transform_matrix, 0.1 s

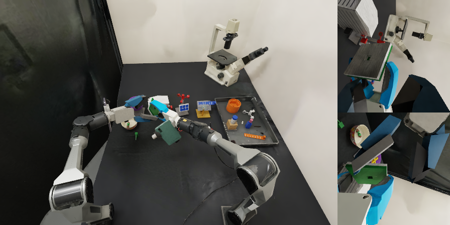R 473 77 217, 67 66 -34, 11 36 93, 87. L 445 136 283, 68 -70 -24, 34 0 94, 114. Camera -112 -6 858, 66 1 -75, 1 -100 -1
right matrix: -0.736 0.109 0.668 0.473 0.655 0.363 0.663 0.077 -0.170 0.926 -0.338 0.217; gripper: 0.087
left matrix: 0.657 0.335 0.676 0.445 0.718 -0.003 -0.696 0.136 -0.232 0.942 -0.242 0.283; gripper: 0.114

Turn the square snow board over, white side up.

right matrix: -0.782 0.169 0.600 0.475 0.624 0.189 0.759 0.077 0.015 0.967 -0.253 0.248; gripper: 0.076
left matrix: 0.655 0.343 0.674 0.454 0.709 0.031 -0.705 0.128 -0.263 0.939 -0.223 0.285
